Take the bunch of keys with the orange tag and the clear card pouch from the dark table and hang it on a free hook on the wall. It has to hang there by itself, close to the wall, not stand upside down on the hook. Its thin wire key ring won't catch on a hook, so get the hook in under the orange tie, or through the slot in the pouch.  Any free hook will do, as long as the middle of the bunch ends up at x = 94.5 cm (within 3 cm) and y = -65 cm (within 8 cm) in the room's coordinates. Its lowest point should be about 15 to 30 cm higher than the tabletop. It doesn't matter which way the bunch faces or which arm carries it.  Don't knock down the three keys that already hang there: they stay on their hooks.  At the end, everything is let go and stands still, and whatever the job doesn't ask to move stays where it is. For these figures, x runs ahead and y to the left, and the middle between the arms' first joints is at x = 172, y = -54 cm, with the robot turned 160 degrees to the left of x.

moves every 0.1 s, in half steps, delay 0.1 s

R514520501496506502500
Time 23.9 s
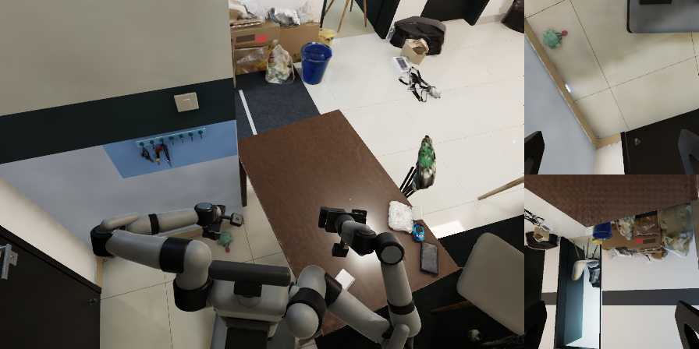C556 R558721362507564577400499510089e587740271 L453790378501600499489499401089e392702332

R528536501495512507500
R552574500488526515500
R564598499482534520500
R568616495478538522500
R567618491478540522500
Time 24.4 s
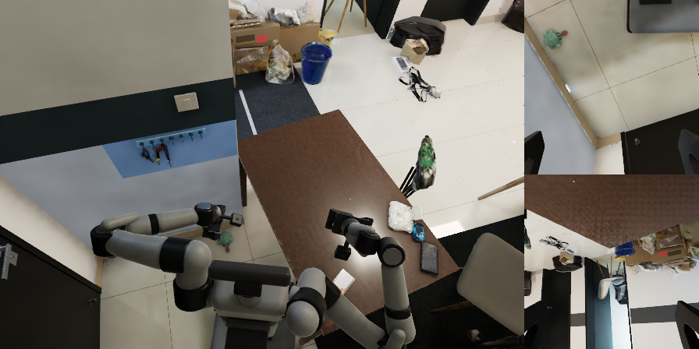C556 R573742363516575564407490535089e582746264 L453790378501600499489499401089e392702332

R563624483478542524500
R556626480478544524500
R548628475478544524500
R541628469478544522500
R532630462476544523500e463538478
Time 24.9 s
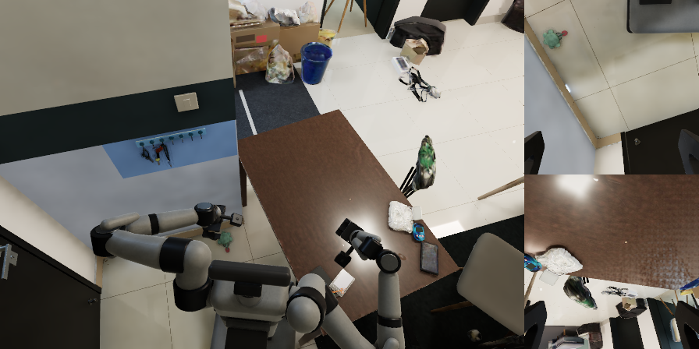C556 R586772358520588542427485567089e575752256 L453790378501600499489499401089e392702332

R524630459476544525500e462542484
R519624456478546522500
R517618454480546520500
R504628443476544523500
R499628438476544525500e454538487
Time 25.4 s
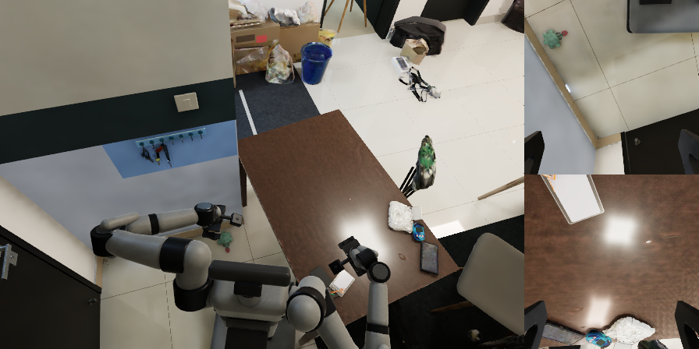C556 R589805347512598516461490591089e568759252 L453790378501600499489499401089e392702332

R494610442480540520500e451538491
R493594450484538518500
R494562466489528511500
R493546475493518509500
R499522488498510504500e478516502
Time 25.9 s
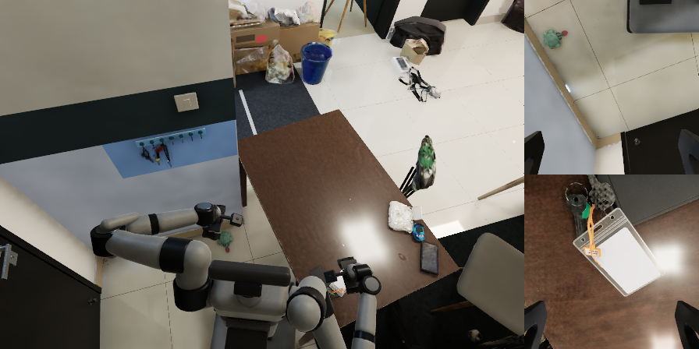C556 R586827335501600500486500599089e560764250 L453790378501600499489499401089e392702332

R499510494498506502500e482514502
hold
R503496506
R502496504
R502498504
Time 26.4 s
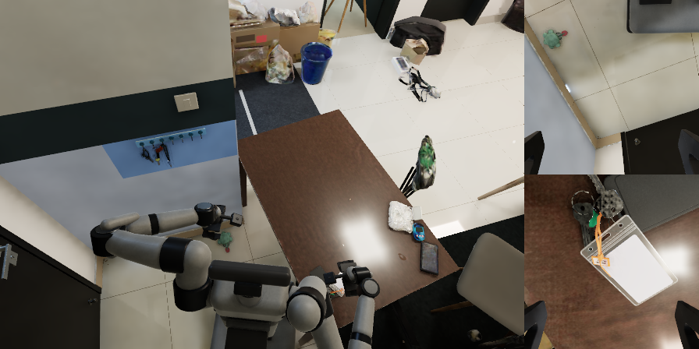C556 R586829334500600499489501599089e558766250 L453790378501600499489499401089e392702332

hold
hold
hold
hold
R493508495502500500482
R489514491502498500482
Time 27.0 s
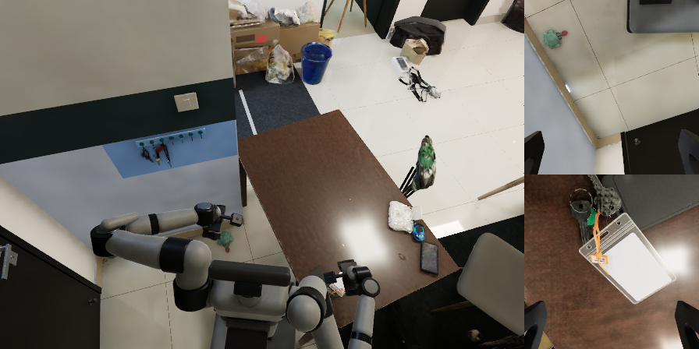C556 R587829334500600499489501599080e557767250 L453790378501600499489499401089e392702332

R478536484502498500472
R469556477500496502483e453522495
R472566481500496502472
R489566489502498500483
R495554494502498500491
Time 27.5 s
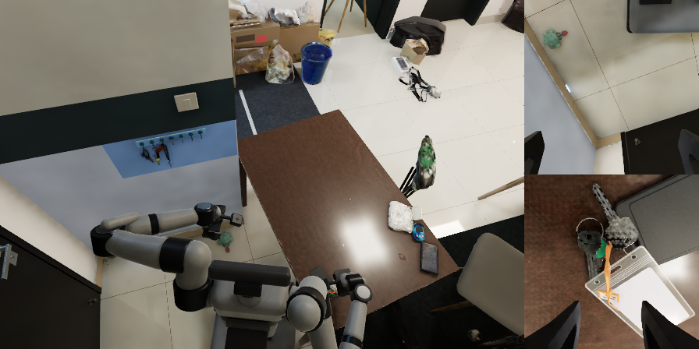C556 R581842330500600500487500599031e550770249 L453790378501600499489499401089e392702332

R498540498e472524517
R501524506e466528522
R497516508
R498508504
R500502502
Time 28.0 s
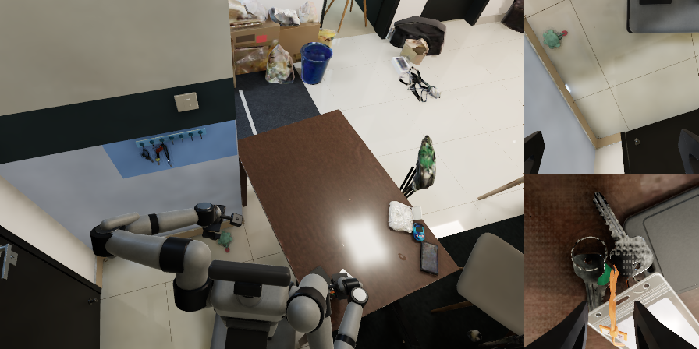C556 R581849329500600499486501599031e547773252 L453790378501600499489499401089e392702332

R498500504
hold
hold
hold
hold
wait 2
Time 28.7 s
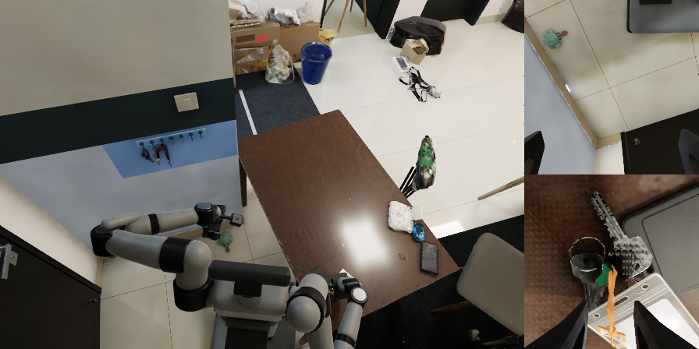C556 R581849330500600500486500599030e547773252 L453790378501600499489499401089e392702332

R498502500500500500493
R496504500500500500493
R498504500500500500472
R500502500500500500476e487508507
R500500500500500500490e487508505
hold
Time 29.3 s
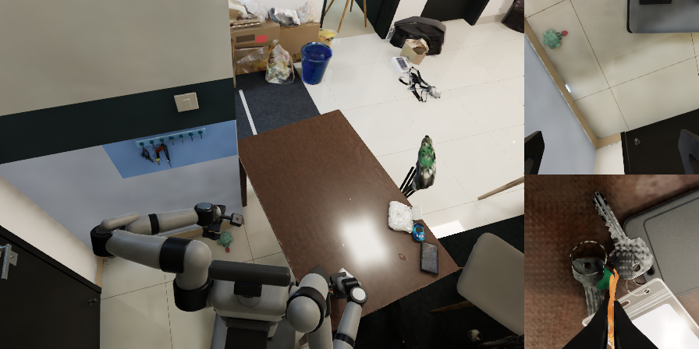C556 R581849331500600501485499599004e546774252 L453790378501600499489499401089e392702332

R502502496
R502502496
R509500489
R514496484
R513488487
R503482494e473512507
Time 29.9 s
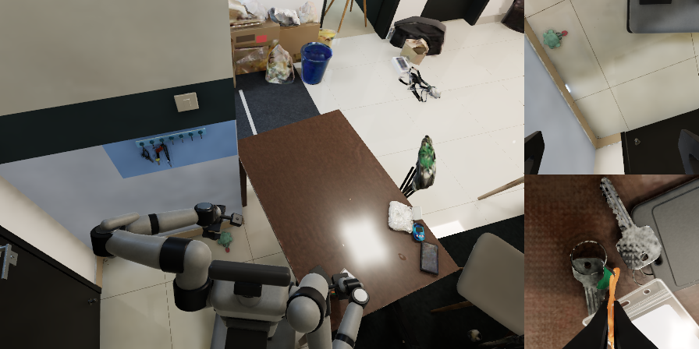C556 R583848329500600501487499599004e545774253 L453790378501600499489499401089e392702332

R500466496e467512508
R498452502
R499444510
R496454504
R496468500
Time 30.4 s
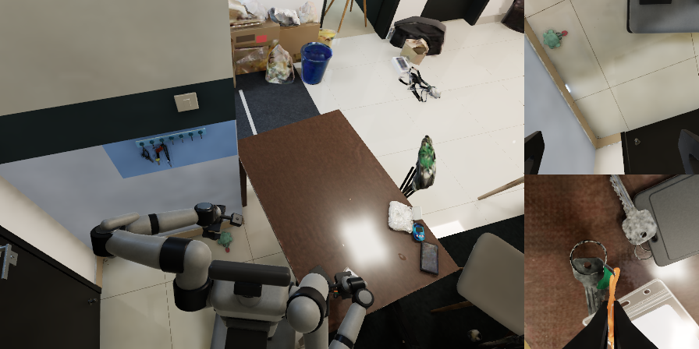C556 R583838329500600501486499599003e541775253 L453790378501600499489499401089e392702332

R496478498e486506503
R496488500e487506505
R498494502
R499494506
R499494506
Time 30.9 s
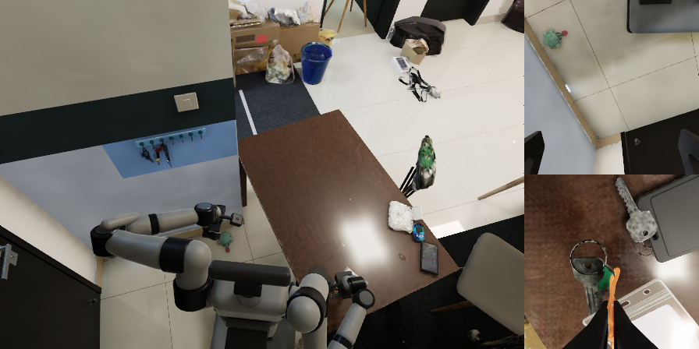C556 R582836327500600499486501599003e540775252 L453790378501600499489499401089e392702332

R499494506
R499494506
R500496504
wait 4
R496496517497504508498 L506502501501498492500
R493492531492506515498 L511504505500498482500
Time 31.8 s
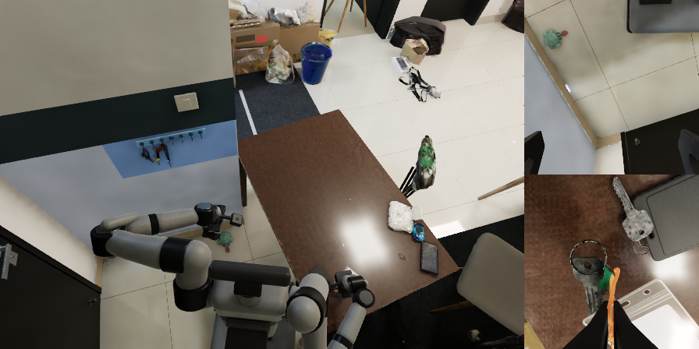C556 R582835328498600499486501599003e545774254 L454790378503600499489499401089e392702331

R476476561487512528498 L517508506501496468500
R456464581480516536498e668438524 L521512506502494458500
R438452583476512535498e680422545 L521516508501492452500e489484469
R428446578475510533498 L519518510501490450500e493488477
R413444572478512535498 L520510518503488449500
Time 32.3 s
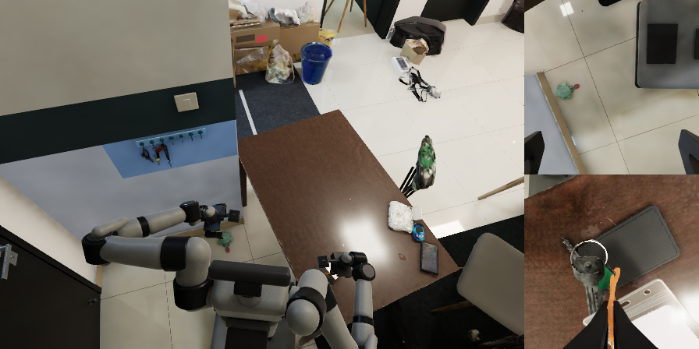C556 R565825349462591484499517599003e571765266 L462792381545589502494505400089e388702326

R409440568479512532498e573460585 L524506518504490447500
R408438566483510528498e557466584 L523516512502492447500
R407436566485512528498 L521518510500490448500
R402436565485514528498 L525514511500490446500
R400436565485514528498e515486583 L531514511502492445500
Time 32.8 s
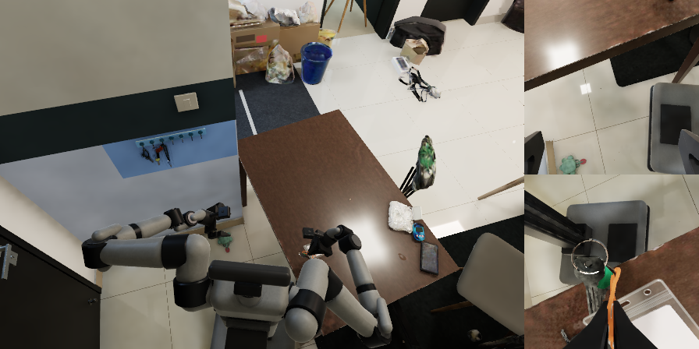C556 R543812362439575476503533594003e582760284 L468793384578562508504508400089e387709325

R398434563487512530498e511484585 L531516511502492445500
R406436564487514526498 L533514511500492446500
R405438567487514526498 L533514509500492446500
R392436564485514530498 L535512508502494445500
R394438566485514530498e468506580 L535514506500494444500
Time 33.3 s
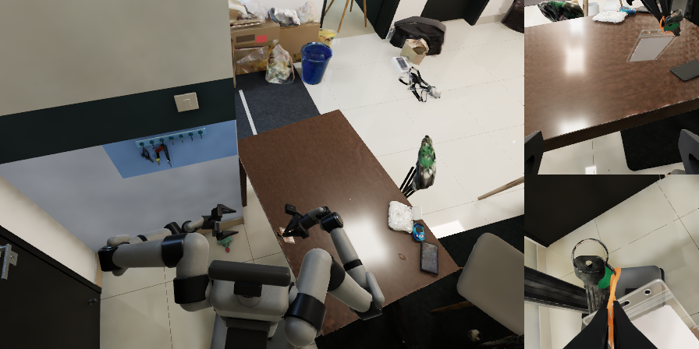C556 R515796376419553474502547588003e579761303 L475795389597518516515507401089e391731327

R394438566485514530498e466500578 L535512506500494444500
R412444560485514526498 L533512505501494450500
R422450557487514526498 L529510505501494456500
R440466539490508519498 L521506504501496468500
R454480525491506513498e481496530 L516504502500498478500
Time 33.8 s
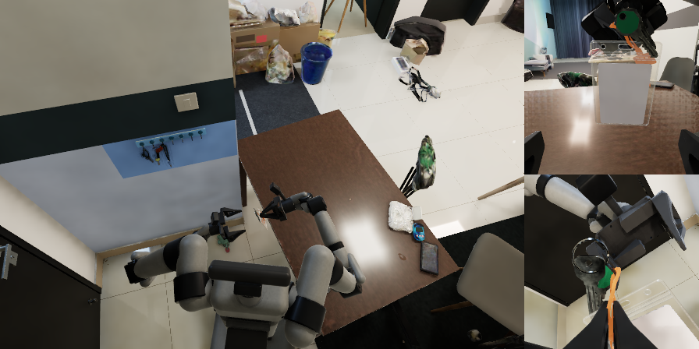C556 R493782390407529478498557582003e569764318 L481797391595478521521501402089e400753326

R479492514495504507498e500490518 L508500501501498490500
R499502506 L500500504
R504508502
R504510500
R502508500
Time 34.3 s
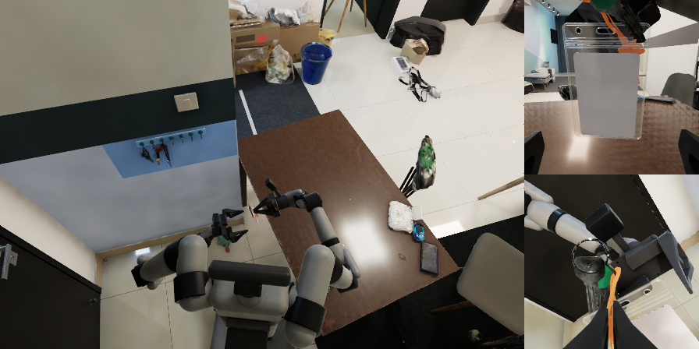C556 R490780392406525479497559581003e567764321 L482797391594474521521500402089e403758326

R502506500
R502504500
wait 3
L508494503500502500500
L517488508502504500500
L539480512502508500500
L556474514502512500500
L556474514502510500500
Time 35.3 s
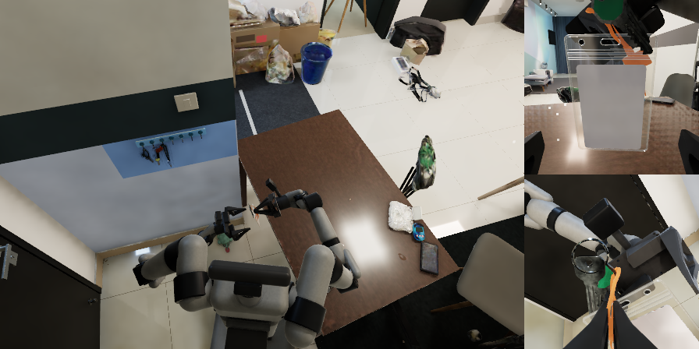C556 R491781392406525479498559581003e567764321 L487794394595474518519501402089e405758327

L553478506502506500500
L538488502
L528492499
L516496500500502500467
L510498497500504500467
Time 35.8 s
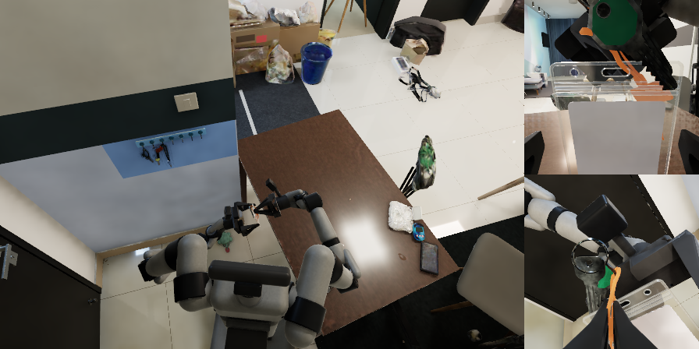C556 R491781392406525479498559581003e567764321 L495791395595473516517502402076e407759330

L506500497500504500480
L504498500500502500490
L504500498498502500491
L504500498498502500491
hold
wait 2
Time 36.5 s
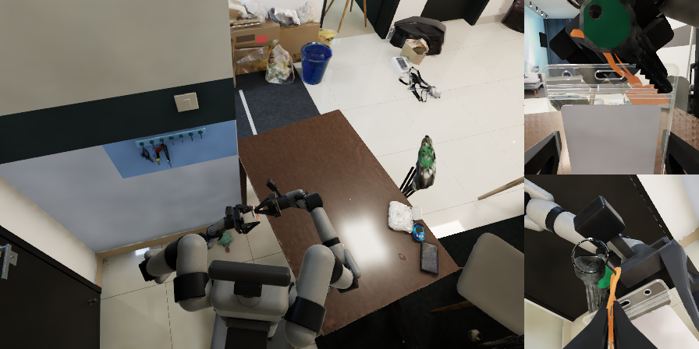C556 R491781392406526480499559581003e567764321 L496791395595473515516502401066e408759330

hold
R500500500500500500525
R498500500500500500525
R498500500500500500519
hold
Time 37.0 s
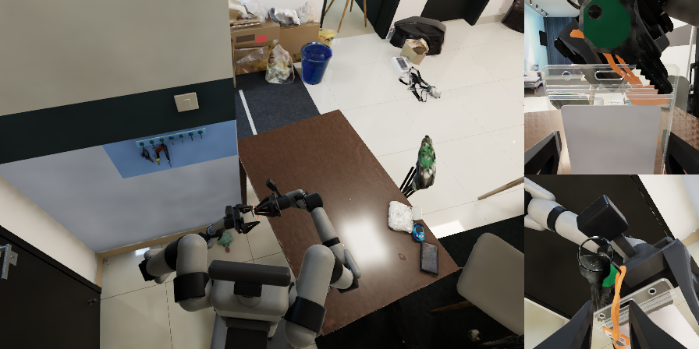C556 R491781392406525479498559580026e567764321 L496792395595474515516501401066e408759330

hold
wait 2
R508498503 L488500503
R519496504 L473502509
R537490510 L454504519500482502490
R556484514 L439508533496460504490
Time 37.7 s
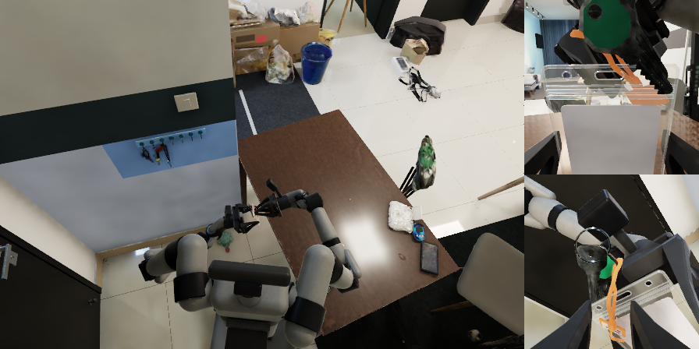C556 R495781392406525478498560580026e570762321 L491790398594473522523502403066e405757329

R560480518e539458506 L426506540492450505490
R552482515e539456506 L421498547492446505490
R539490512 L414492557494444505490
R527492507 L412488562494446505490
R514492502 L410484566494446505490
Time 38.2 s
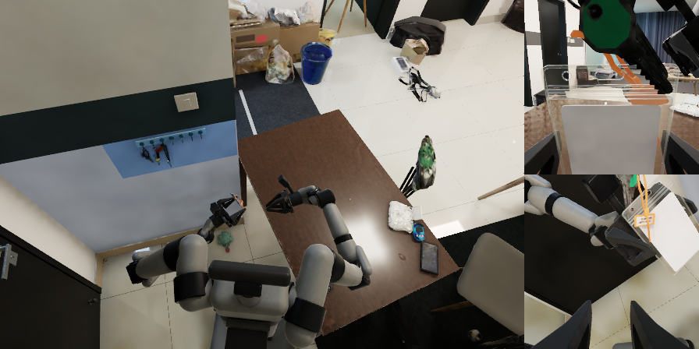C556 R504779394406526478498560580026e575756322 L471788412573477565566497425066e399752327

R511492505e517476504 L407480574494446505490
R506492503e517474506 L406476582494446505490
R507496505 L407472586495446507490
R505496506 L419472575490446501490
L432478564483448496490
